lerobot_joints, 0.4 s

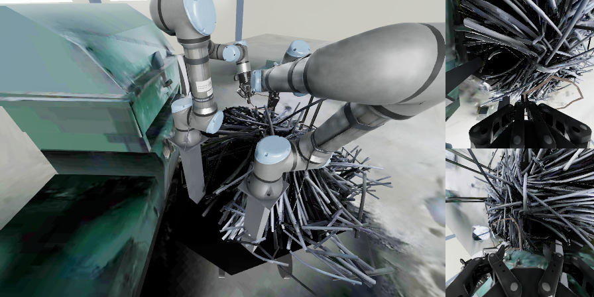R joints -40 -62 -140 -38 92 105, 343 -40 424, 29 40 -87, -74 -48 -47, 88. L joints -76 -83 -126 -71 71 -43, 388 118 347, -8 -36 -93, 85 -51 12, 5. Camera -483 -446 846, 57 51 -65, 66 -75 0
{"right_j1.pos": -40.2, "right_j2.pos": -62.1, "right_j3.pos": -140.4, "right_j4.pos": -38.1, "right_j5.pos": 91.9, "right_j6.pos": 104.8, "right_grip.pos": 100, "left_j1.pos": -76.4, "left_j2.pos": -82.7, "left_j3.pos": -126.1, "left_j4.pos": -70.8, "left_j5.pos": 71.1, "left_j6.pos": -43.0, "left_grip.pos": 5}

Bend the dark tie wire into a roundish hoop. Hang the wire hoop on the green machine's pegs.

{"right_j1.pos": -40.2, "right_j2.pos": -62.1, "right_j3.pos": -140.4, "right_j4.pos": -38.1, "right_j5.pos": 91.9, "right_j6.pos": 104.8, "right_grip.pos": 100, "left_j1.pos": -73.7, "left_j2.pos": -79.7, "left_j3.pos": -128.3, "left_j4.pos": -68.3, "left_j5.pos": 75.4, "left_j6.pos": -47.0, "left_grip.pos": 0}
